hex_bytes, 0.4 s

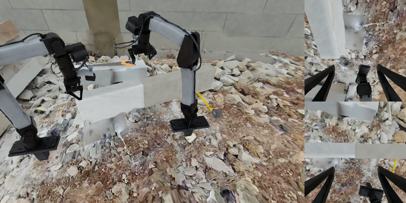R -62 411 849, -14 93 33, 91 -2 42, 98. L -358 465 619, 6 100 4, 41 1 -91, 98. Camera 783, 0 65 76, 100 0 0

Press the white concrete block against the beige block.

8047FF8058077FB7FF0058037FD807800800800000
